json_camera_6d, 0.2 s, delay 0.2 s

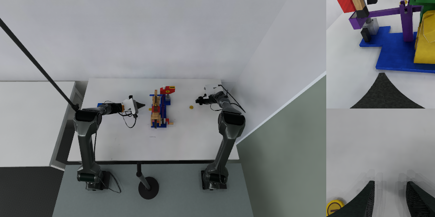R 254 -54 1140, -33 1 95, 93 -17 32, 39. L -130 -19 1077, 83 -10 54, 28 93 -25, 0. Camera 980, 1 -50 -87
{"right": {"position": [0.254, -0.054, 1.140], "rotation": [-0.166, -0.985, -0.050, 0.931, -0.174, 0.321], "gripper": 0.039}, "left": {"position": [-0.130, -0.019, 1.077], "rotation": [0.481, -0.361, -0.799, 0.275, 0.928, -0.253], "gripper": 0.000}}

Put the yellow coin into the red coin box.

{"right": {"position": [0.239, -0.060, 1.124], "rotation": [0.146, -0.984, 0.105, 0.924, 0.173, 0.340], "gripper": 0.038}, "left": {"position": [-0.130, -0.019, 1.077], "rotation": [0.480, -0.360, -0.800, 0.276, 0.927, -0.253], "gripper": 0.000}}
